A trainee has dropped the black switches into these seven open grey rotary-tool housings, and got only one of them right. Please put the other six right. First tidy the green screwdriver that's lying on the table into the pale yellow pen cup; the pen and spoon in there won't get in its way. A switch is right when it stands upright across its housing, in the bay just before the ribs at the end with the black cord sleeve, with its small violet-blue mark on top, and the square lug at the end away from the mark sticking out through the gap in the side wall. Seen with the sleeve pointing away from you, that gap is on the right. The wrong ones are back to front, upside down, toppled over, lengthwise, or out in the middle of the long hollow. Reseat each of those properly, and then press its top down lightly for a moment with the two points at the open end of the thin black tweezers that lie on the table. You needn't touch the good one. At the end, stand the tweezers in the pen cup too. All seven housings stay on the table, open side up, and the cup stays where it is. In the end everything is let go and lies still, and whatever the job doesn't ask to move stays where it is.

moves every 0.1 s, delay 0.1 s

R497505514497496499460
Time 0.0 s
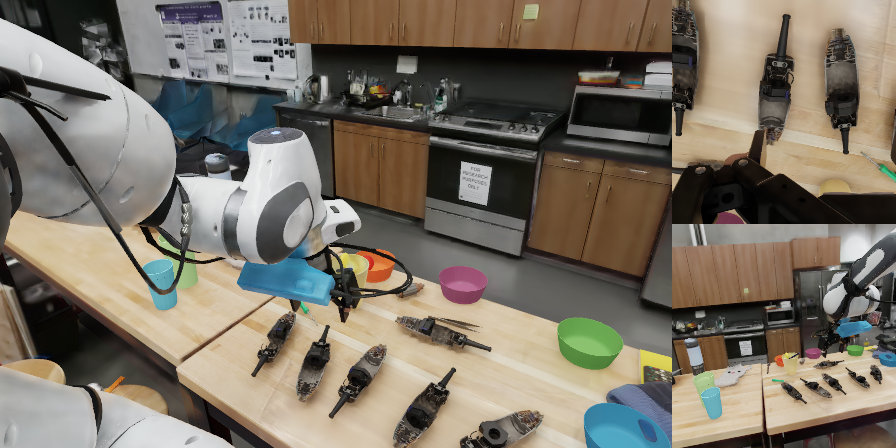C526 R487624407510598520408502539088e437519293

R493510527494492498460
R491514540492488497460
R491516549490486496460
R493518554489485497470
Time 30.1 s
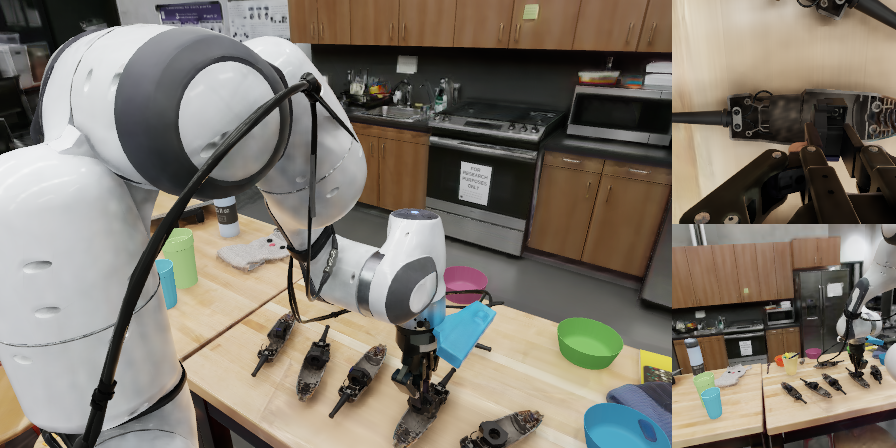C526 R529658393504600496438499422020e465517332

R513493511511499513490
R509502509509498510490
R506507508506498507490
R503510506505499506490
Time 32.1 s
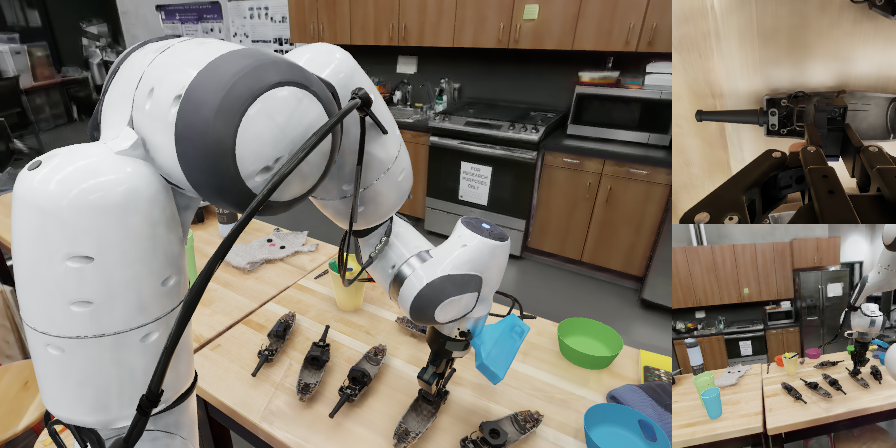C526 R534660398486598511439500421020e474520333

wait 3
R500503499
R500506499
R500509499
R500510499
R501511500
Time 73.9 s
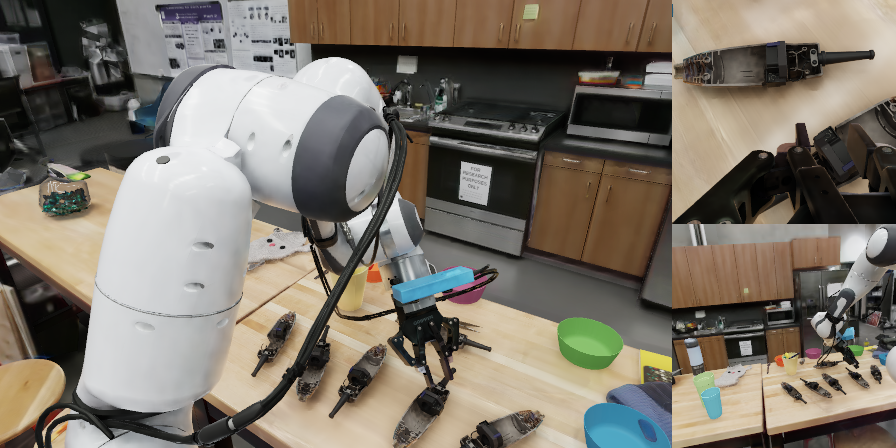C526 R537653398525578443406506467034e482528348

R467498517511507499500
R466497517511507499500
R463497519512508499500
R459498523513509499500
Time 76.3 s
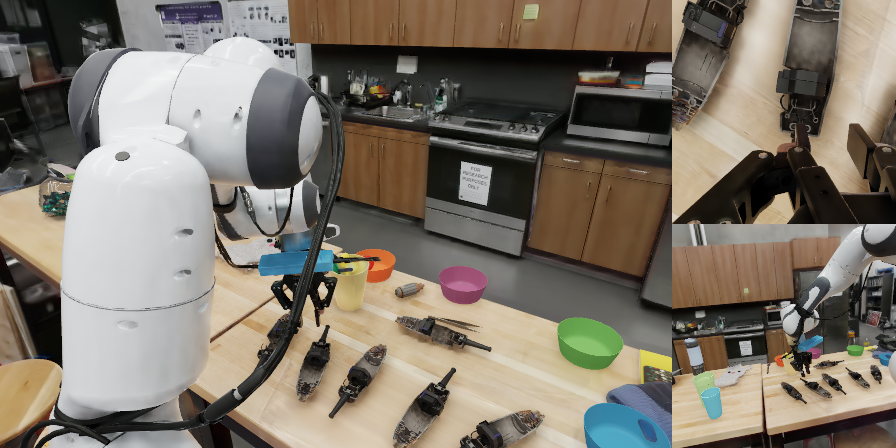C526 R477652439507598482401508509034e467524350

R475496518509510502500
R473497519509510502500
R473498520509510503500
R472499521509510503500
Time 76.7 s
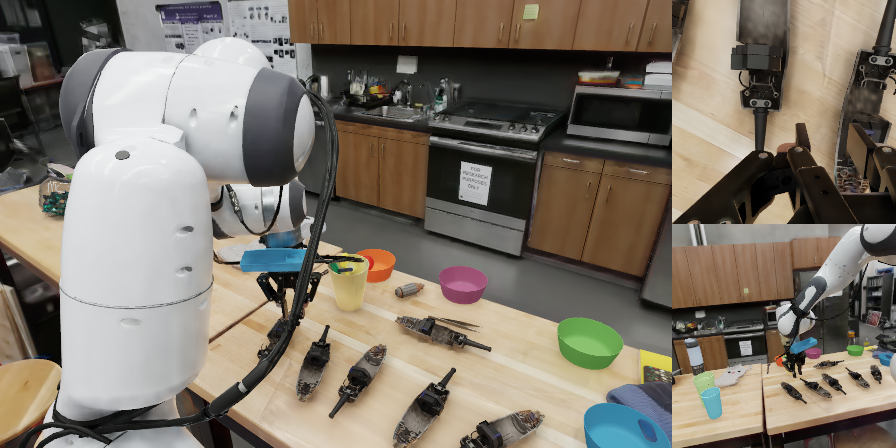C526 R468651445504599489402506517034e465524351

R473500519508509504500
R478501515506507503500
R486507511505506503500
R491511508504505503500
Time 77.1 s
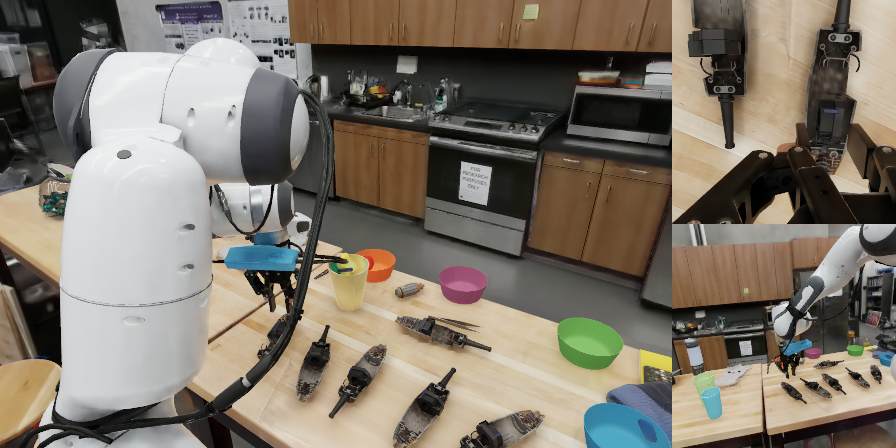C526 R461651450503600494403504522034e464524352

R495514507503505503500
R496515505503504502500
R498514505503504502500
R499513505503503501500
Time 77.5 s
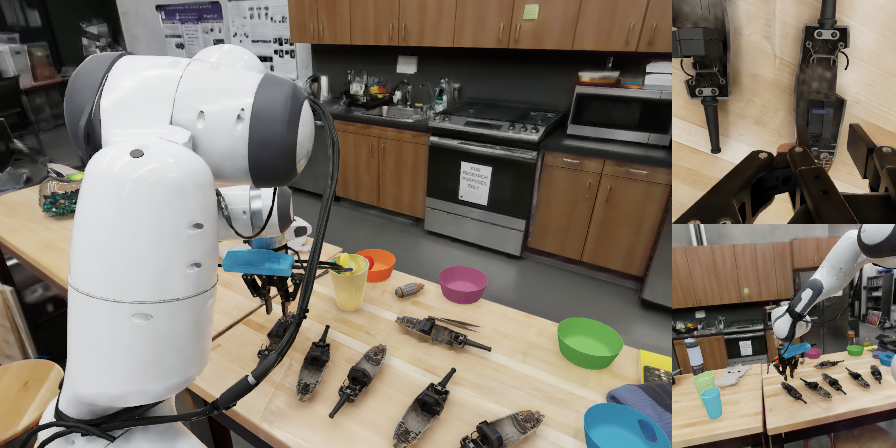C526 R459653451500600495403502524034e465525353

R500513505503503500500
R501511505503503499500
R501509504503503499500
R502506504503502499500
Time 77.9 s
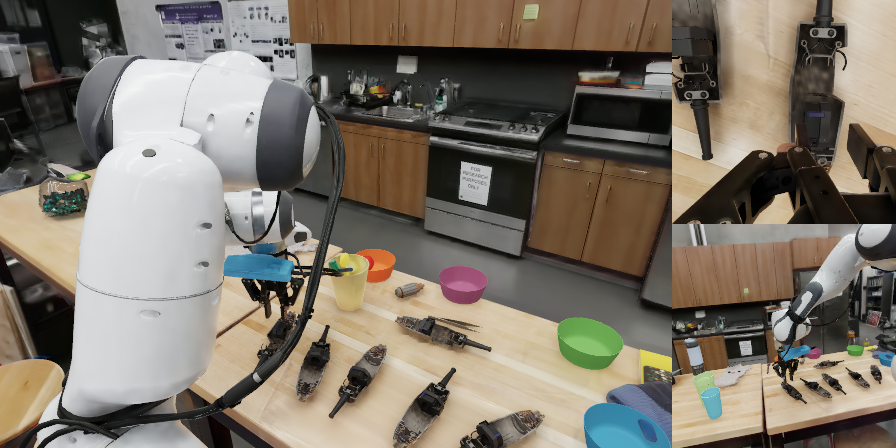C526 R458656451500600495403501525034e467526355

R502504504503502500500
R503502503503502500500
R503502503503502499500
R502502502
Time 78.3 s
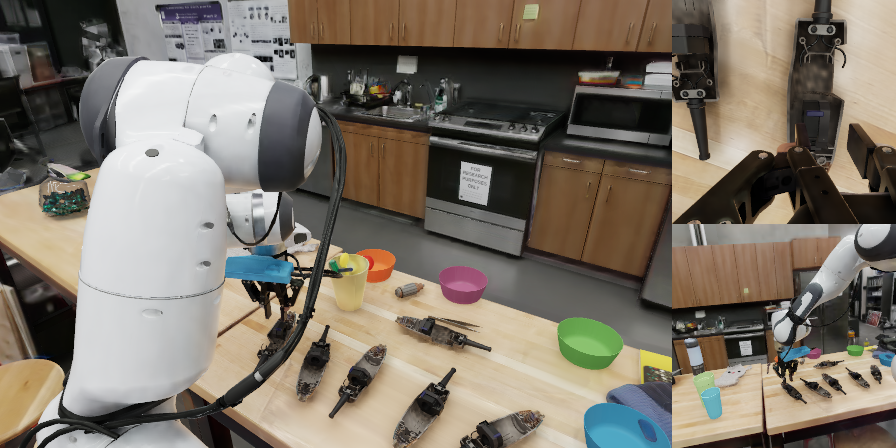C526 R459657452499600496403500525034e467527355

R501502500
hold
hold
hold
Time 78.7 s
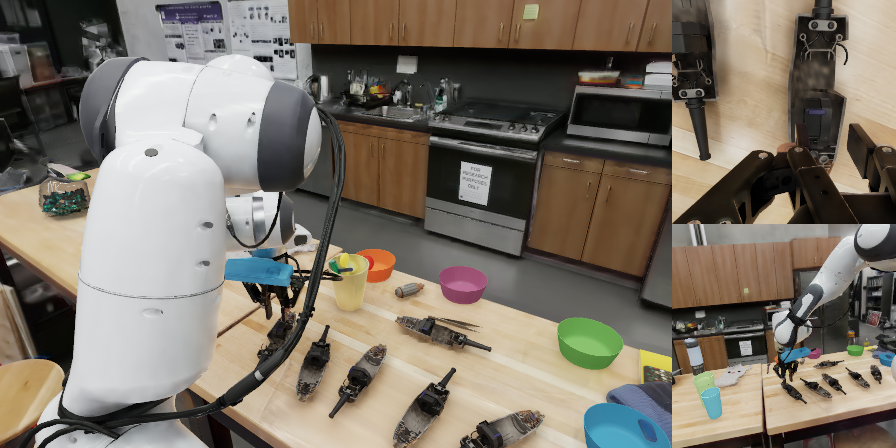C526 R459658452500600498404501527034e467527355

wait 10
R501504500
R502510500
R501510500
R500513501499501501500
R499514502
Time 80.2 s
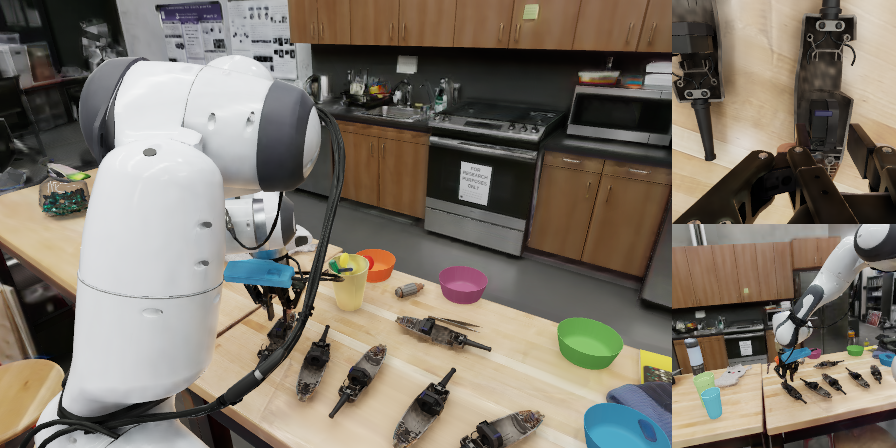C526 R460658452501600498404502527034e467527356

R498515503
R497516504
R497516504
R497516504
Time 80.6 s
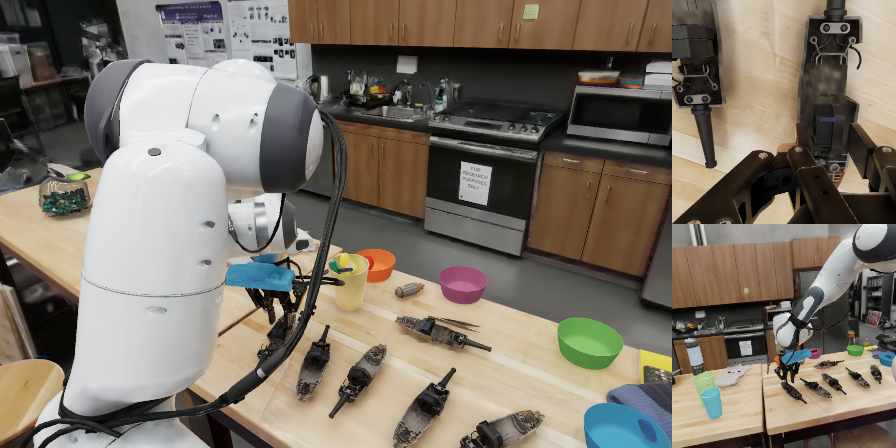C526 R460661451502600497404502527034e467527357

R497516504
R497514504
R497511504
R497509504
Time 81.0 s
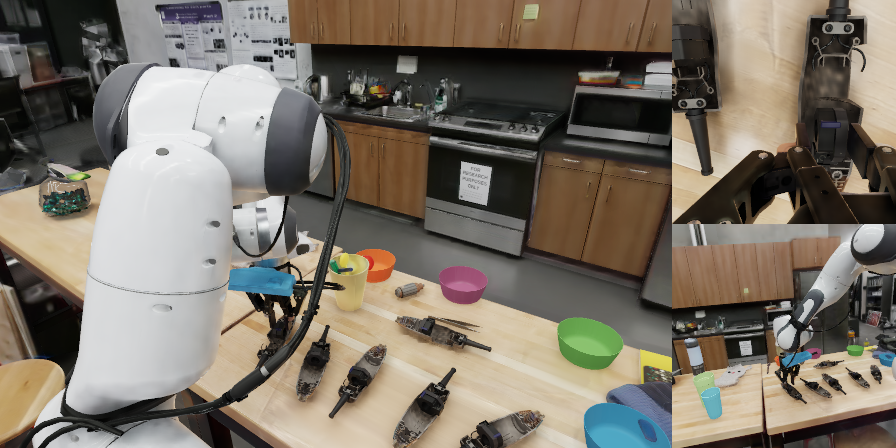C526 R460663451502600497404502527034e468528358

R497507504
R497507504
R497506504
R498504504
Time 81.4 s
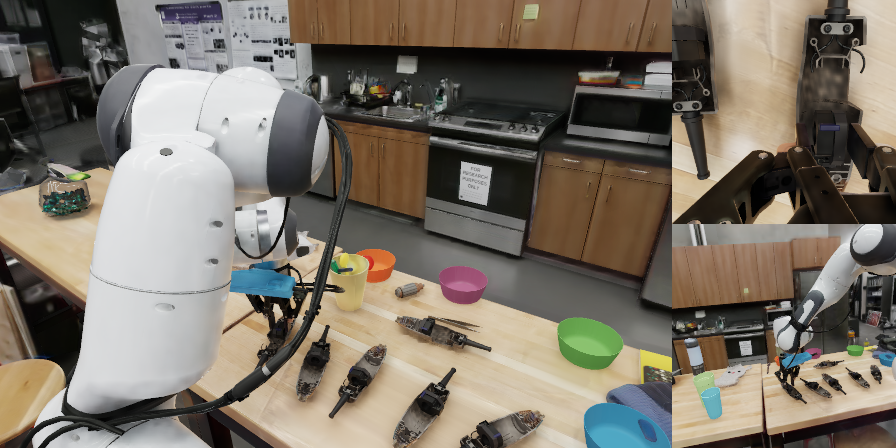C526 R460664451501600497404502527034e469529358

R499502504
R500500504
R500499503
hold
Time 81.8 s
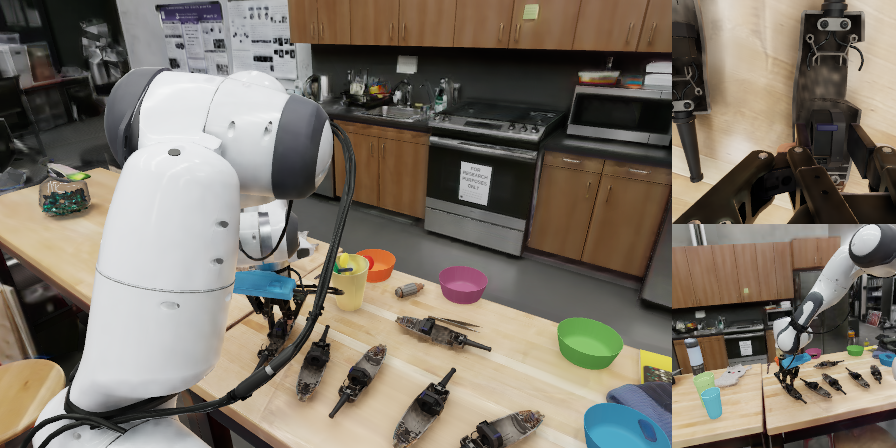C526 R459665452500600497404501527034e469530360

hold
hold
R501499498
R501499498
R501499498
R501499498
R501500498
R501500498
R501499498
R501499498
R501499498
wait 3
R500499499500500500466
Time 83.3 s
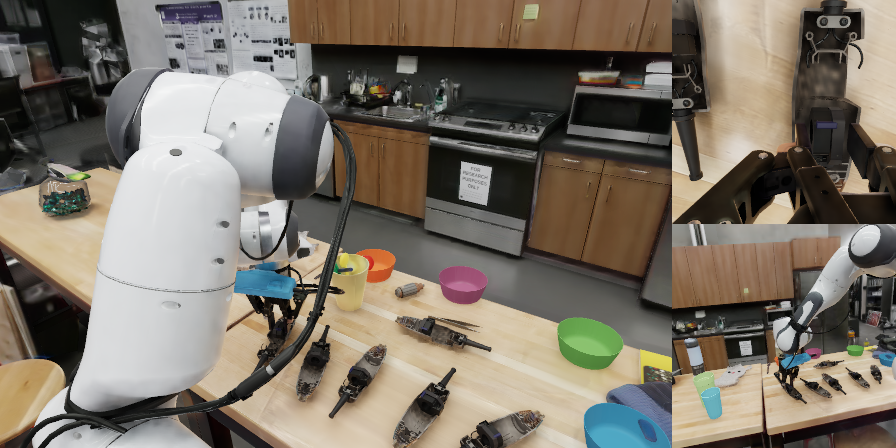C526 R459665452500600497404501527034e469530360

R500499500500500500466
R500499500500500500470
R500498500500500500480
R500494500500500500480
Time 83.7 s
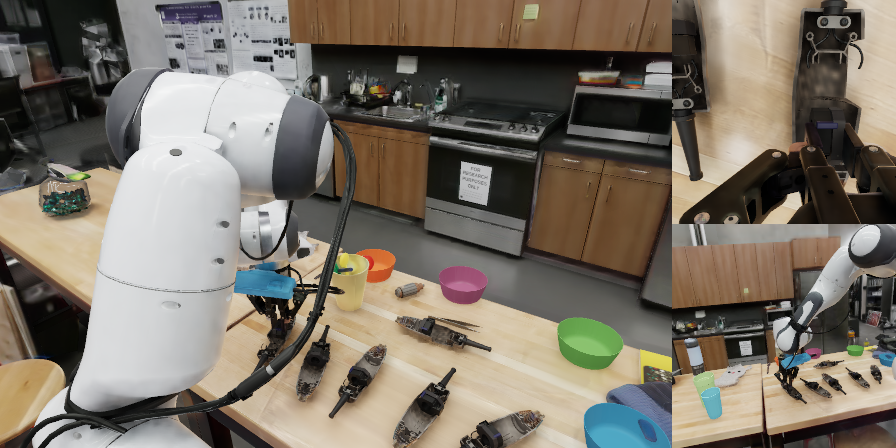C526 R459665452500600497404501527021e469530360

R500490500500500500480
R500480500
R499470500500499501490
R497470498500491501490
R496474495500483501490
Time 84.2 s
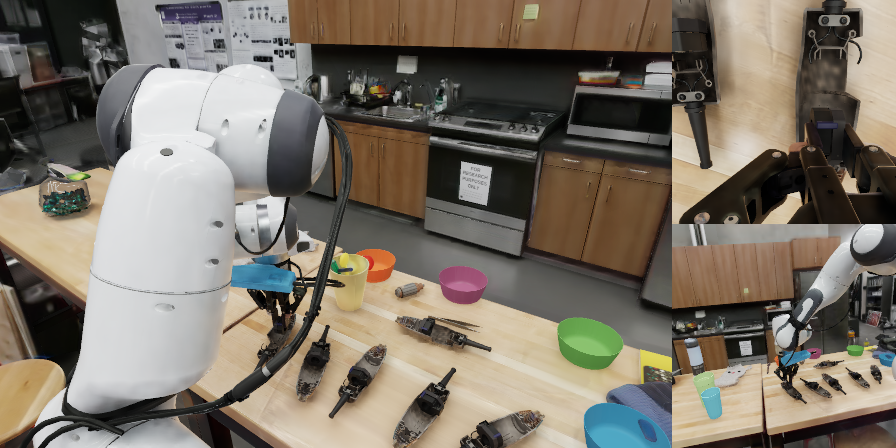C526 R460661453501600497404502527020e468528358

R495484493500477502490
R495492491500474502490
R495498490499473502490
R495500489499473502490
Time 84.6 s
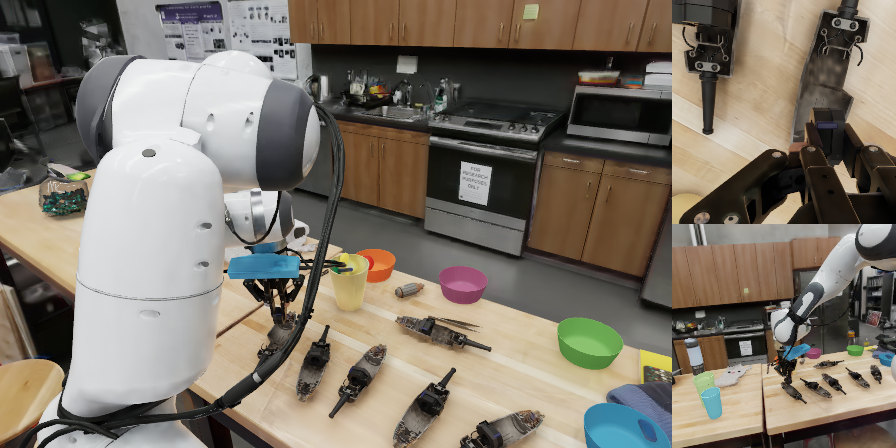C526 R460655452503600497400503506020e466526355

R496500490499472502490
R497499490500472501490
R498499490500472500490
R498499490500472500490
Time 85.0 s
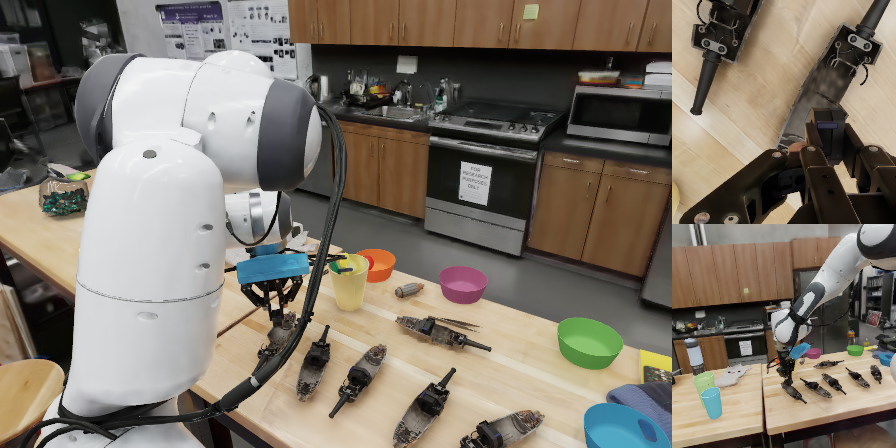C526 R459656451503600497402502480020e467526354

R498499491500471499490
R498498491500471499490
R499498492500471499490
R499498492500471500490
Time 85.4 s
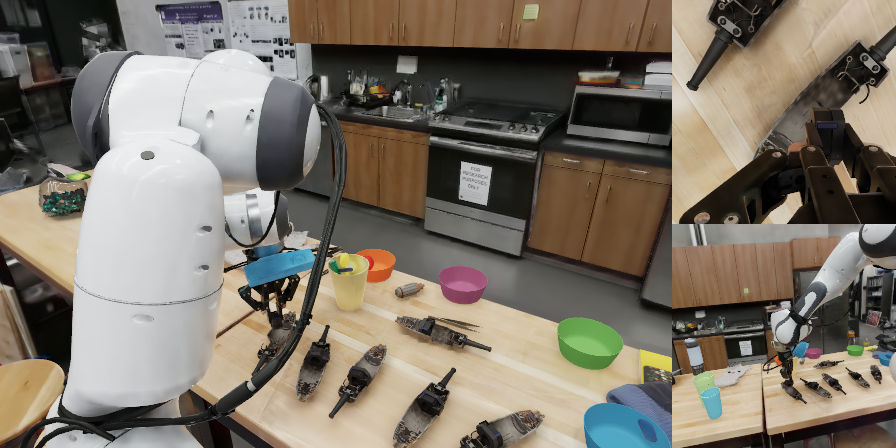C526 R458656449504600497411502455020e467525353

R499498492500471500490
R499499492500471500490
R499499492500471499490
R499499492500471499490
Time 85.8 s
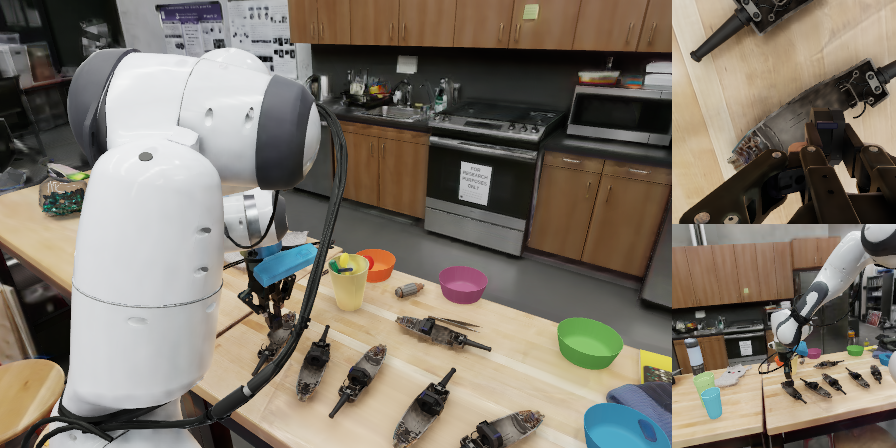C526 R458656447505600496426502432020e467525352

R499498492500471499490
R499498493499471500490
R499499493499471500490
R499499493499471499490e493496494
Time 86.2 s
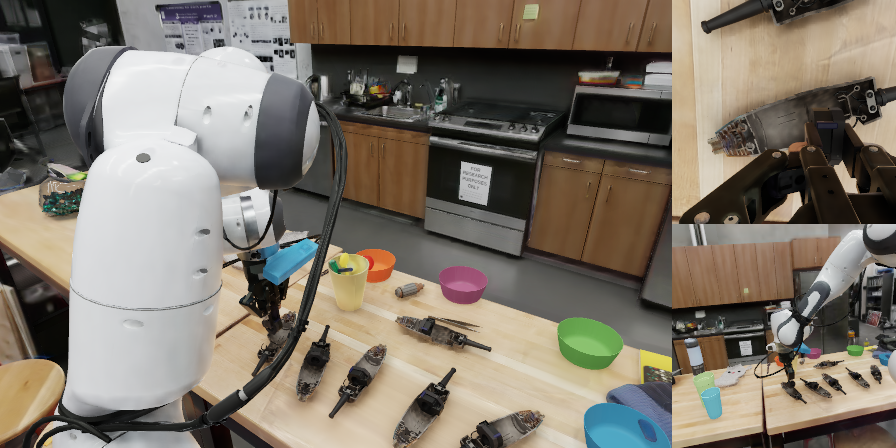C526 R457656445507600496447501415020e467524351

R499503494500478499490e495497496
R499505495500484500490
R498507497501489500490
R498509499501491500490
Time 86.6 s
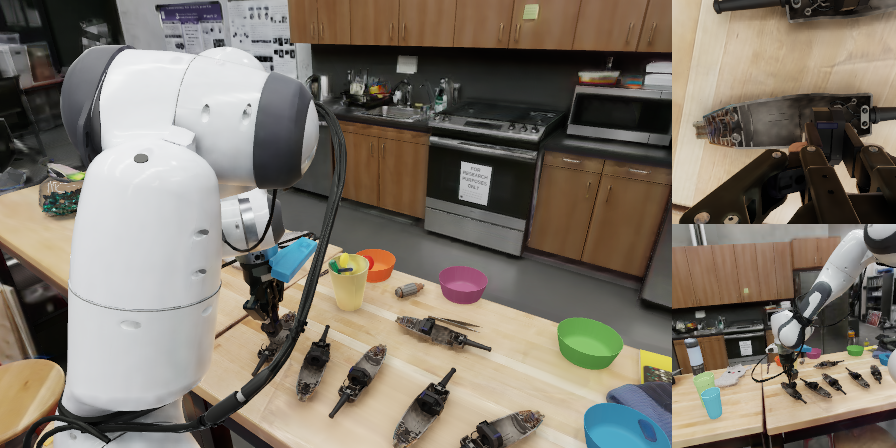C526 R458657444508600496465499407020e466524350

R498511501502492501490
R497511502502493501490
R495510504502494502490
R494508505503495503490
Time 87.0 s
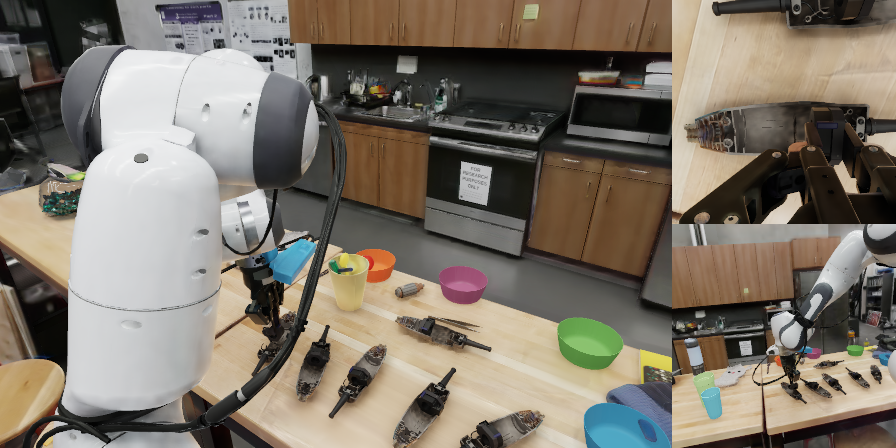C526 R459658442511599495469499405020e466524351

R494507506503496503490
R494506506503496503490
R494506506503497503490
R495505504502497503490
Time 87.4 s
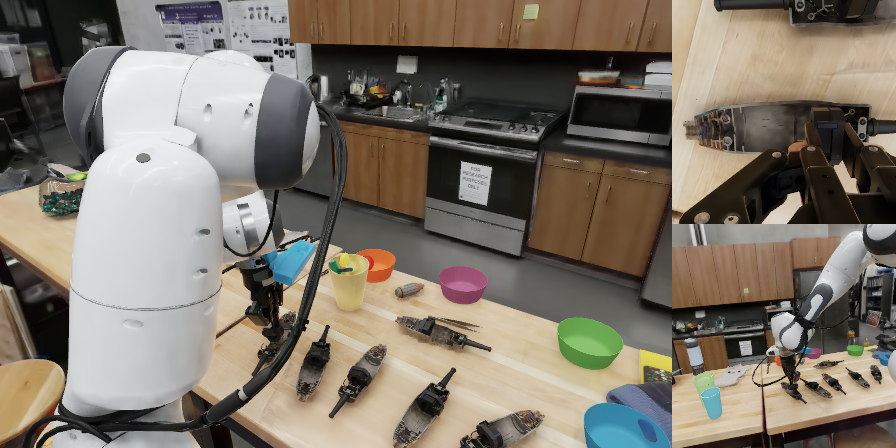C526 R458659443510599496471499404020e467524351

R497504503
R498502502
hold
hold
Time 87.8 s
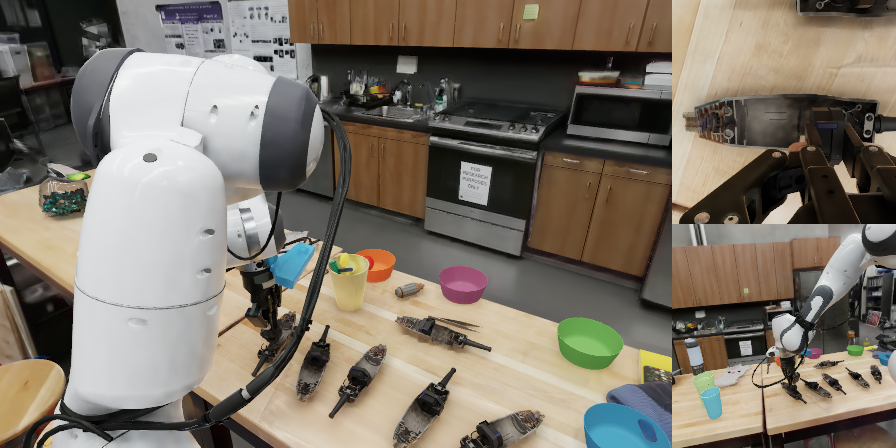C526 R457660443508600498473500404020e468525352

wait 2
R500502500
R500505500
R501507500
R501509500
R501510501
R500509501
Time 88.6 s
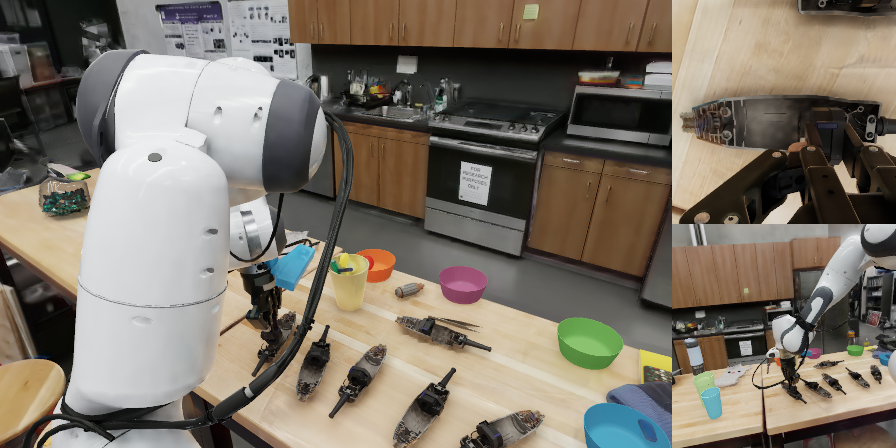C526 R457662443508600498474500403020e468526353

R499509501
R499508501
R499506501500503499490
R500504502501503499490
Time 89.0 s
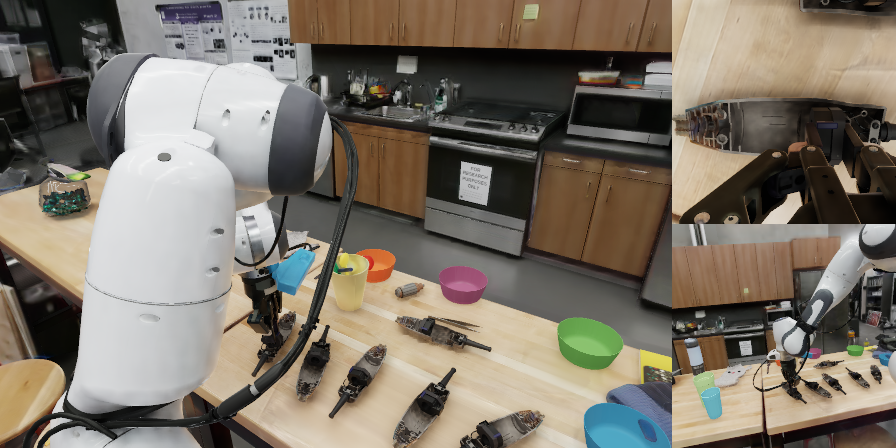C526 R457664443508600497475499403020e469526354

R500502502501503499490
R500501502501503499490
R500501502500503499490
R500501501500503499490
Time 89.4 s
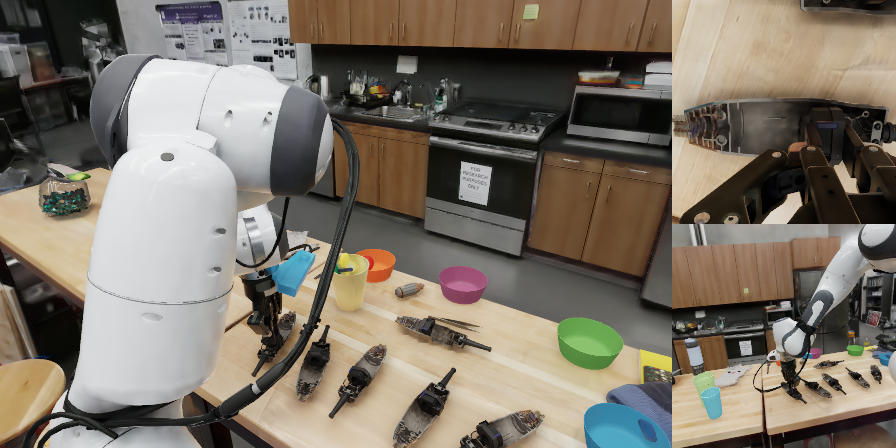C526 R457665443508600498475500403020e470527354

hold
hold
hold
hold
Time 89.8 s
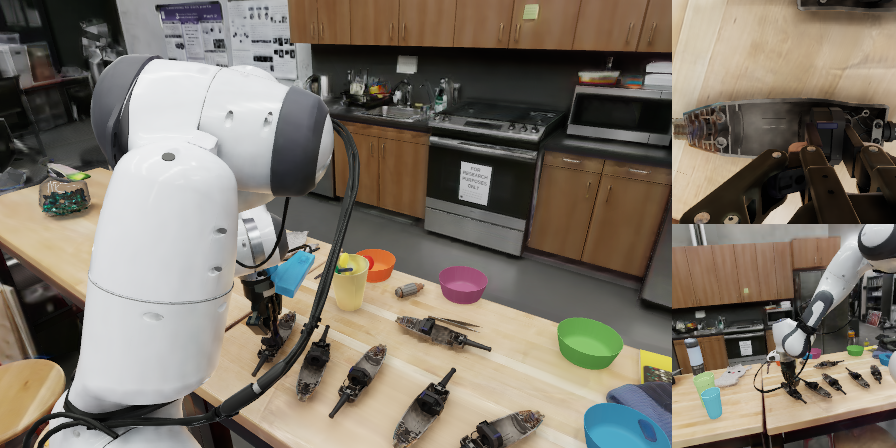C526 R457665443508600498473500404020e470527355

hold
hold
hold
hold
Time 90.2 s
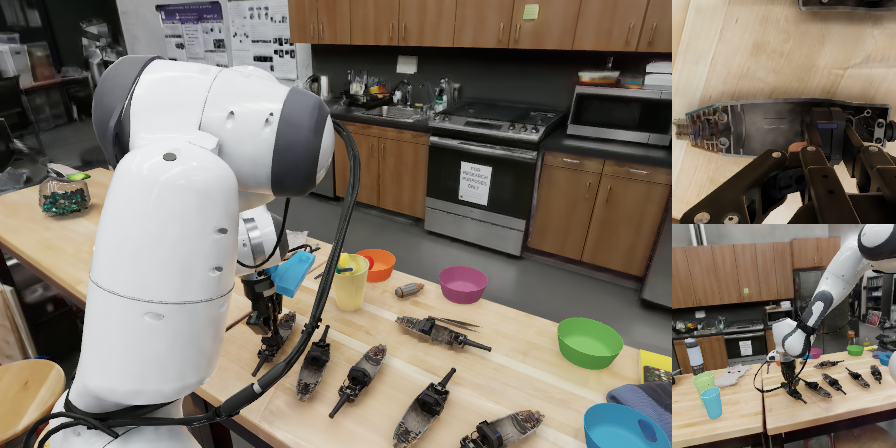C526 R457665444508600498473500404020e470527355

hold
R501499499500500500514
R501499499500500500514
R501499499500500500514
R501499499500500500506
